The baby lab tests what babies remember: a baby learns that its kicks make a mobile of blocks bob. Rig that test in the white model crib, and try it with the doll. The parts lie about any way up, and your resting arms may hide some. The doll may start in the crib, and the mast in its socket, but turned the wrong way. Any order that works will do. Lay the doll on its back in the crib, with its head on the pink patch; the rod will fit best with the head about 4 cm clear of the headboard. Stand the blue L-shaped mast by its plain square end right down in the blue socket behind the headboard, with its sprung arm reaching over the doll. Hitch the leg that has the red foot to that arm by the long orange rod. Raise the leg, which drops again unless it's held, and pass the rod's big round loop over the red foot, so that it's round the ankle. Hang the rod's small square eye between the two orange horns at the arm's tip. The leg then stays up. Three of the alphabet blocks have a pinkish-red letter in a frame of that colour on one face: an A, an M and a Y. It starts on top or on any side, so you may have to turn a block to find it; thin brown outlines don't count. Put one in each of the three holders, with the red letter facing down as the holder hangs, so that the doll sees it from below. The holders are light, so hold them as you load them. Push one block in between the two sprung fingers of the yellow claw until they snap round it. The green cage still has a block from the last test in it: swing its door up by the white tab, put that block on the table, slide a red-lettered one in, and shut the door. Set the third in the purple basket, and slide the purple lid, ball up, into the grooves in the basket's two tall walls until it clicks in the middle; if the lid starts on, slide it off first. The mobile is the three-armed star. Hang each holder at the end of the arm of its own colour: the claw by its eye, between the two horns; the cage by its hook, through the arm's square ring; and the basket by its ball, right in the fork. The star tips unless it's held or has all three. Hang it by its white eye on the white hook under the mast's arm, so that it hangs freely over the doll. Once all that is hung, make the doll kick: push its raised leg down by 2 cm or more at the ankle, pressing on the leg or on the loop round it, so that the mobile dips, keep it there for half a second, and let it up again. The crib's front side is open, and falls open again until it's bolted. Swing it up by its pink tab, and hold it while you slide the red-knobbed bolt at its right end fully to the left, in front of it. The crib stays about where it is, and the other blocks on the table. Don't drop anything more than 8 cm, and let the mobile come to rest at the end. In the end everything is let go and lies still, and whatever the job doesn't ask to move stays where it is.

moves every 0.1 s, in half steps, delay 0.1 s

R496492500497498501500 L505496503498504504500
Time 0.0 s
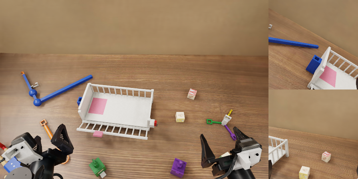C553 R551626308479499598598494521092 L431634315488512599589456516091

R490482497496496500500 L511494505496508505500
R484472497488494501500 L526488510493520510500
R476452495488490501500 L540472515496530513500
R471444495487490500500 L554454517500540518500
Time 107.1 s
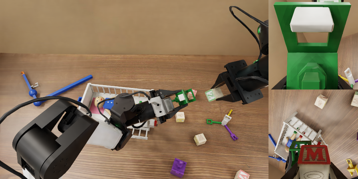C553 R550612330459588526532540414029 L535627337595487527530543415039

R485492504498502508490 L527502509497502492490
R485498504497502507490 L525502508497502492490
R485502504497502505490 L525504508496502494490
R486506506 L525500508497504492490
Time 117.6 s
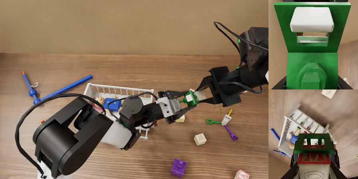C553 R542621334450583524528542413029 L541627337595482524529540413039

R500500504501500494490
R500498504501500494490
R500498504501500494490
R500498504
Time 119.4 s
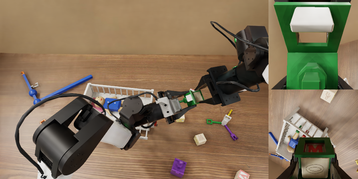C553 R542622335454585525529541414035 L541627337595482524529540413039

R498498499
hold
R497504496
R496510494498498504500
R495510491
R495510491
R496508494
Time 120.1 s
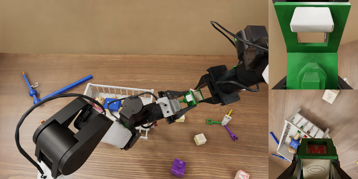C553 R542621336454585526529542414035 L541627337595482524529540413039

R496508494
R496508494
R495508493
R494508495
R495508493
R496508494
R497506496
R499504497
R501504498
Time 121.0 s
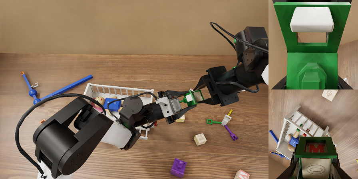C553 R541622335452584525529542414035 L541627337595482524529540413039

R503504499
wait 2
R510486503503502499505
R518468504507504499500
R529452494505502498500
R536434486503502499500
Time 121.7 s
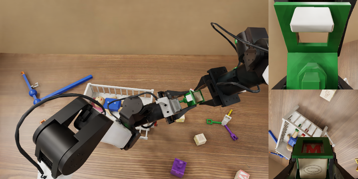C553 R544619333453585523529539412039 L541627337595482524529540413039

R528444493507500499500
R514466507510498498500
R505482509507498499500
R503484508506500501500
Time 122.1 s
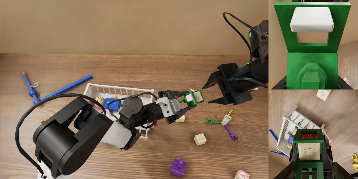C553 R546616332453585523529540413039 L541627337595482524529540413039

R503484508506500501500
R503484508
R504486506
R502492505
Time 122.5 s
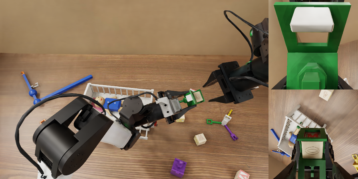C553 R546614333453584525529542414039 L541627337595482524529540413039

hold
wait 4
R487490489503502493494
R474478476507502486494
R465470467510510476500
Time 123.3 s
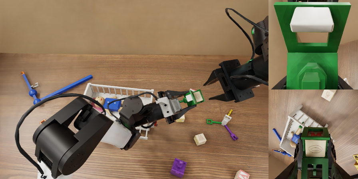C553 R544612331455585526531542415034 L541627337595482524529540413039

R464460465514516467500
R471470468514524462500
R476486475511530459500
R485498481509534458500
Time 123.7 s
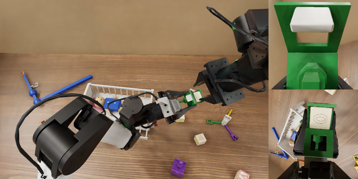C553 R535607327467588533535544417034 L541627337595482524529540413039

R489504486509536458500
R507502495509532469500
R511502496510530471500
R508504497511526472500
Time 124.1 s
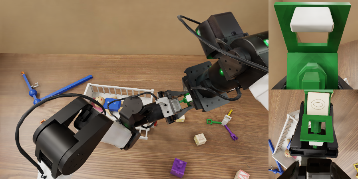C553 R531607325485592537533540415034 L541627337595482524529540413039

R503504495510520476500
R512510499508520479500
R517516502504518482500
R515522501503514484500
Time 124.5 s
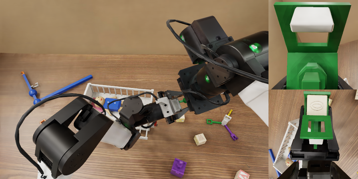C553 R530607324494591541531541414034 L541627337595482524529540413039

R513524504503512486500
R511524510505510489500
R510520512504508491500
R509518504502506492500
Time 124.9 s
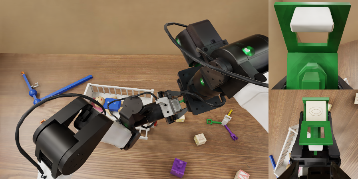C553 R530609326498590543529541414034 L541627337595482524529540413039

R510514503502506492500
R508514502502506492500
R508514502502504492500
R508514502502504492500
R509514500502504492500
R507508499501504494500
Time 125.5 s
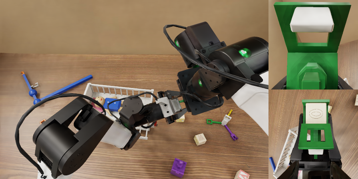C553 R531611326500590543529541413034 L541627337595482524529540413039

R504502500
hold
hold
hold
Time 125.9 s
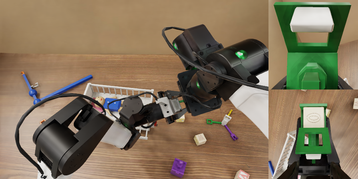C553 R532611326503590543529541413034 L541627337595482524529540413039

hold
hold
R495506497500498500500
R492512498498496499500
R493510497
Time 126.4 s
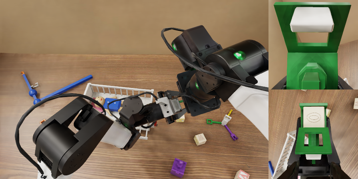C553 R531612326503590543530540413034 L541627337595482524529540413039

R499508502
R502512505
R504512506
R503512508
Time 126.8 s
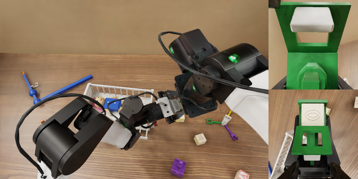C553 R530614326502590543530540413034 L541627337595482524529540413039

R504510511
R504510511500498500500
R503510508
R505508504
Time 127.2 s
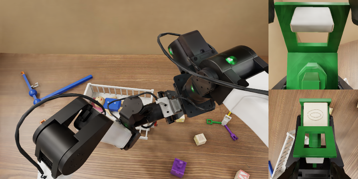C553 R530615328502590544530542414034 L541627337595482524529540413039

R505506503
R505504503
R505504503
R505504503
R504504502
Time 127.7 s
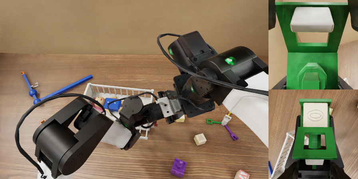C553 R530615328502590544530541414034 L541627337595482524529540413039

R502504501
R499504502
hold
R497504501
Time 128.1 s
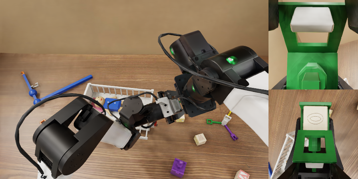C553 R531615328502590544531541414034 L541627337595482524529540413039

hold
hold
hold
hold
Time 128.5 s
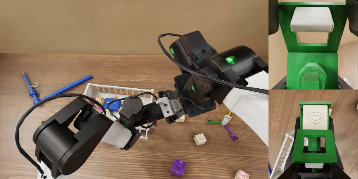C553 R531616328502590543531541414034 L541627337595481524529540413039

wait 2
R500500500500500500495
R500500500500500500495
R500500500500500500495
R500500500500502500495
R500500500500500500495
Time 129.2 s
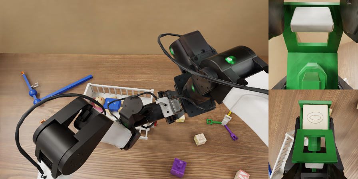C553 R530616328502590543531541414027 L541627337595481524529540413039

R500500500500500500495
R500498500500500500495
R500498500502500501495
R500498500502500501495
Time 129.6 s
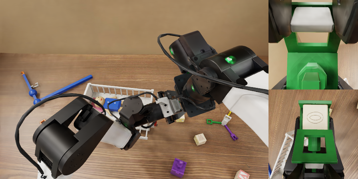C553 R530616328502590543531541414020 L541627337595481524529540413039

R501498498500500500495
R501498498500500500495
R501498498500500500495
R501498498500500500495
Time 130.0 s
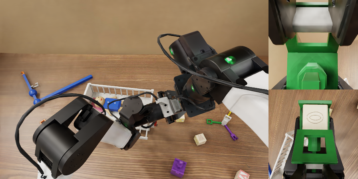C553 R530616328502590543531540414017 L541627337595481524529540413039

R501498498500500500508
hold
hold
hold
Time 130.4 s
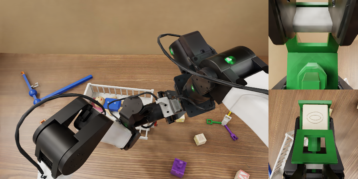C553 R530616328502590543531540414017 L541627337595481524529540413039

R509488500501500503500
R519478502502500505500
R530474503500498509500
R539470506502498510500
R548472510501498507500
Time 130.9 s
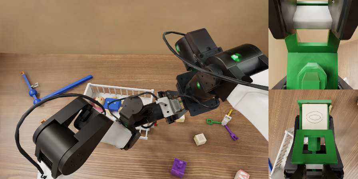C553 R531615328491592539530540413017 L541627336595482524529540413039

R560476514502498505500
R567484522504500502500
R575494525504500497500
R579504529503502493500 L496498503
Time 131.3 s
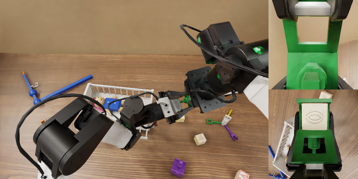C553 R533614328478591535529540413018 L541628337595482524529539413039

R580514532503504490500 L497496501
R572524535501504489500 L496492500
R563534535499502488500 L496492498
R556538532497504488500 L496492498
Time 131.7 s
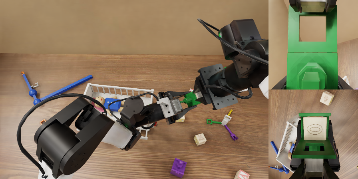C553 R539614331471590534529542414018 L541629337595483525530539413039

R548540530497504488500 L497488496
R539542525496502489500 L498488495
R533544523496500489500 L499488493
R525546521496500489500 L500488491
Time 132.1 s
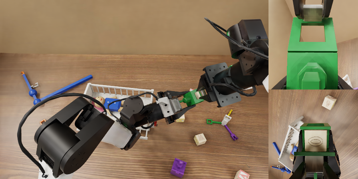C553 R541616333469588535528544415018 L540629338595483526531539413039

R519546520496500489500 L503488490
R514546518496498489500 L502488492
R514544513494498488500 L503490488
R515542510492498489500 L506490487503506499490
